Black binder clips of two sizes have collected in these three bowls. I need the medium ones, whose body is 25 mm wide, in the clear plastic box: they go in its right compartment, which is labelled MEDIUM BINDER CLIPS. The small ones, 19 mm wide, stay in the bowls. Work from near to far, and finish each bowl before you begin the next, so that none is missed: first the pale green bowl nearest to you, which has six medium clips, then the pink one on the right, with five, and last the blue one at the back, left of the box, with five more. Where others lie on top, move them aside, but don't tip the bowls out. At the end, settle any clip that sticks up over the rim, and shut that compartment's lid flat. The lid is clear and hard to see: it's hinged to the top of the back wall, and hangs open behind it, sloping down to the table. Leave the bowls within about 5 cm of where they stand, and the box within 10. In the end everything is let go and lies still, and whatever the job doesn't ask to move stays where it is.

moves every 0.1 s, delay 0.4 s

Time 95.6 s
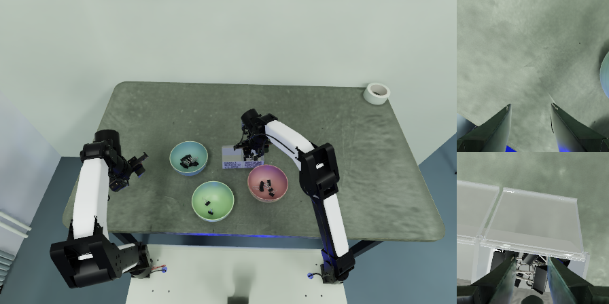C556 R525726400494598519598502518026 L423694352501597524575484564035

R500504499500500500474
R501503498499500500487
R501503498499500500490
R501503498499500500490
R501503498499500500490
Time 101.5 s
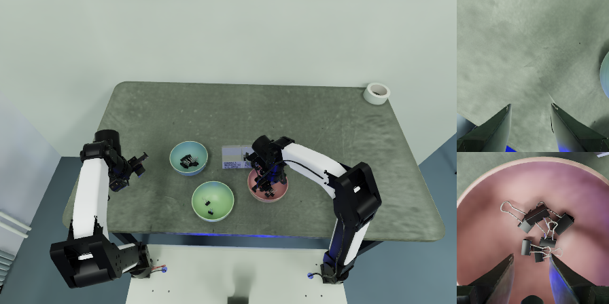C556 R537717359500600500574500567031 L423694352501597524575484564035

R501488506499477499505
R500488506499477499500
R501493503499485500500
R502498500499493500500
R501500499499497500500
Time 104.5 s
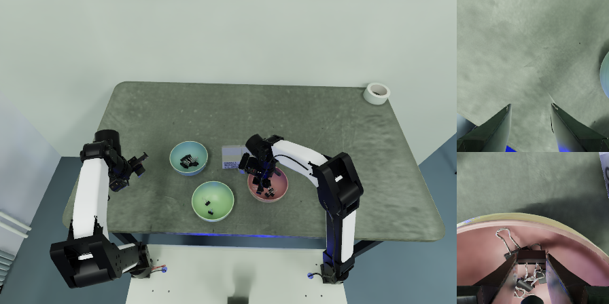C556 R533724366500600500535500594024 L423694352501597524575484564035

R515474492
R507491495
R502500498
hold
hold
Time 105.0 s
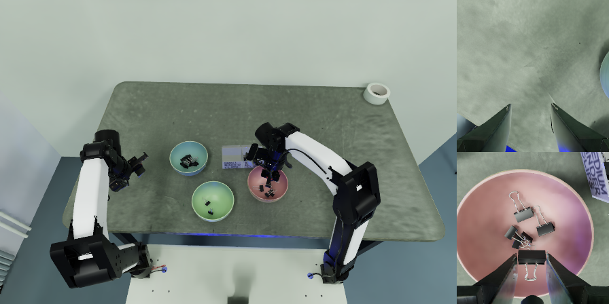C556 R540706363500600501536499593024 L423694352501597524575484564035

hold
R492499512500496500490
R484498523500493500490
R480499528500491500490
R479499526500490500490
R479499526500489500490
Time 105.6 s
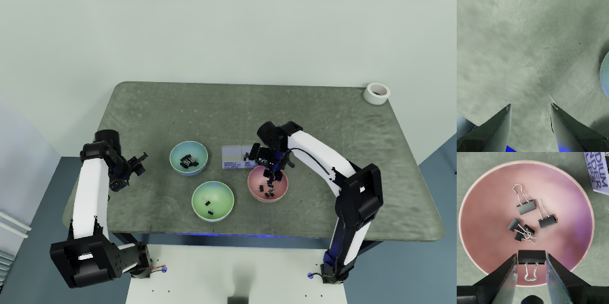C556 R539706364500600500534500594024 L423694352501597524575484564035

R479499526500489500490
R480500525500488500490
R480501525500487500490
R479503525502487501490
R480504525504487502490
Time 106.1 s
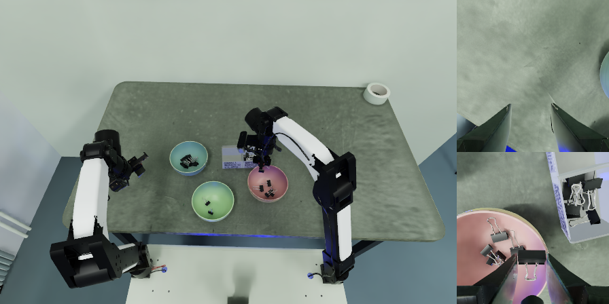C556 R529705379499600501520499598024 L423694352501597524575484564035

R483513520503489502490
R486522516501491500490
R492530507497495498490
R498533499495497497490
R500527498496499498490
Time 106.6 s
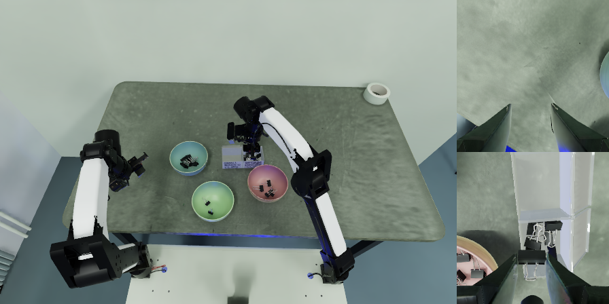C556 R520707392497600506501494600024 L423694352501597524575484564035

R499521500
R498512501500500500514
R498504502500500501506
R498500502
hold
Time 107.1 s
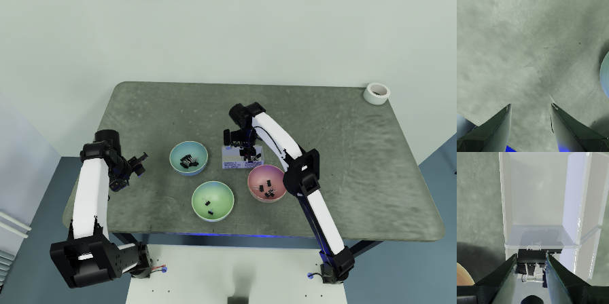C556 R519720393500600501496499600024 L423694352501597524575484564035

R500503499
R500502499
hold
R500486501502500501500
R500472500504500502500
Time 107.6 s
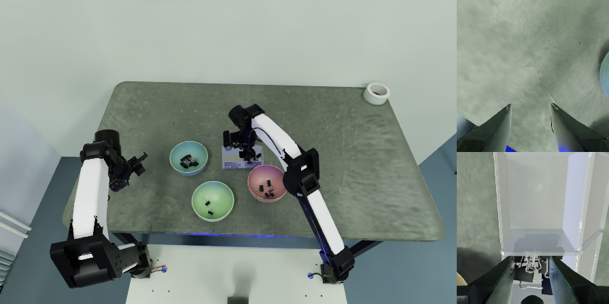C556 R519721394500600501496499600030 L423694352501597524575484564035

R505465492503500502500
R510466484
R514480476498500498500
R516492473495500497500
R517499472496501497500
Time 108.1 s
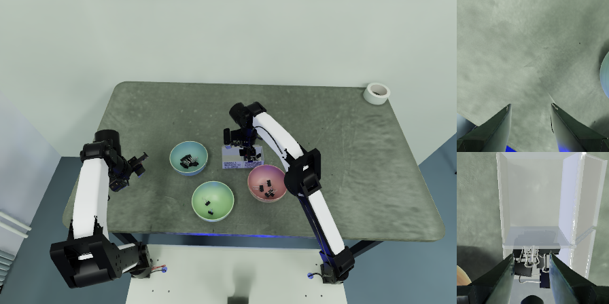C556 R519713393497600505496495600030 L423694352501597524575484564035

R517500472
R516498474501501500504
R515498475
R514499477
R511499481
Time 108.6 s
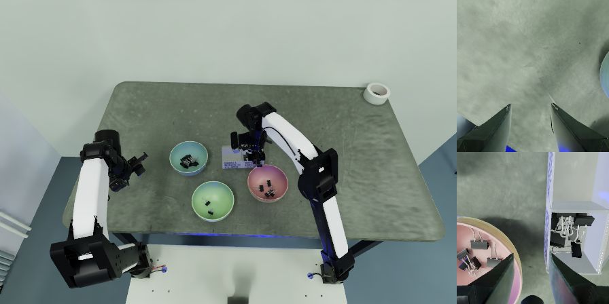C556 R527709380501600498496502600030 L423694352501597524575484564035

R509499485
R505498492
R504498494
R505499493
R505498492
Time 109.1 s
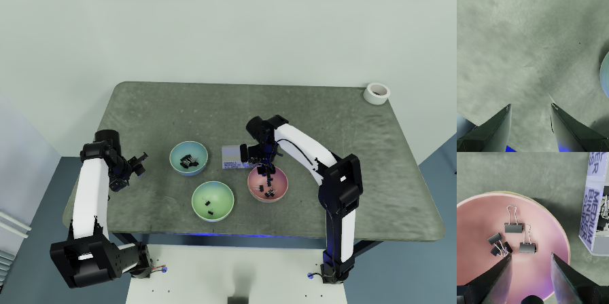C556 R534709368500600498496502600033 L423694352501597524575484564035

R504498493
R504498494
R504498494
R504498494
R503498495
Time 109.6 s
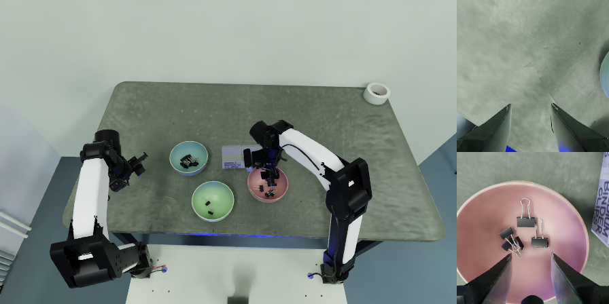C556 R536709365500600499496501600033 L423694352501597524575484564035

R502498498
hold
hold
hold
hold
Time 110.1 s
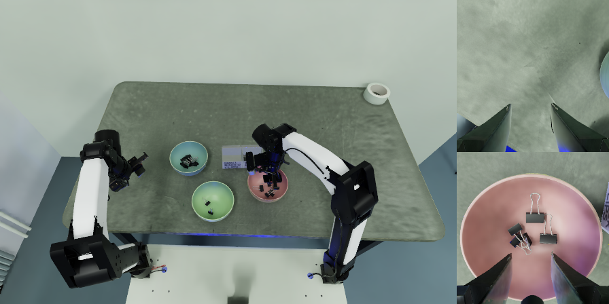C556 R537709362500600499496501600033 L423694352501597524575484564035

hold
hold
hold
hold
R494512501500507500500
R489524501500513500500
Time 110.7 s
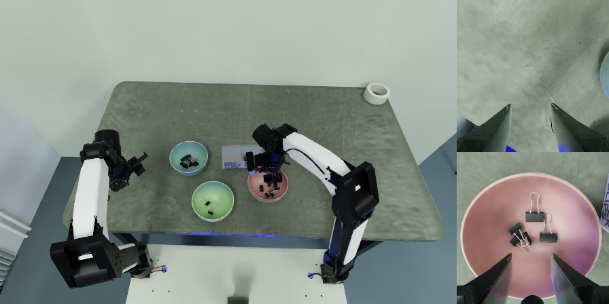C556 R537709362500600500497500600033 L423694352501597524575484564035

R488533501500514500505
R489535502500513500505
R493533503501508501500
R496532503501504501500
R498523503
R499516503
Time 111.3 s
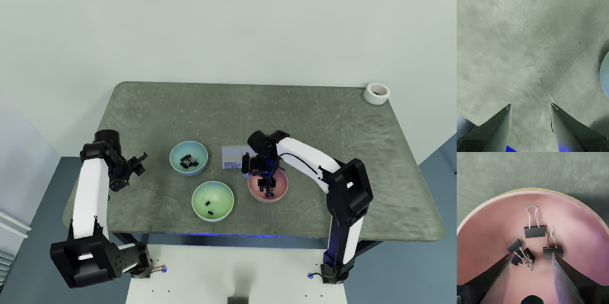C556 R534720362501600499512501599037 L423694352501597524575484564035

R499506502
R500501501
R500501501500500500463
R500501501500500500463
R500502501500500500476
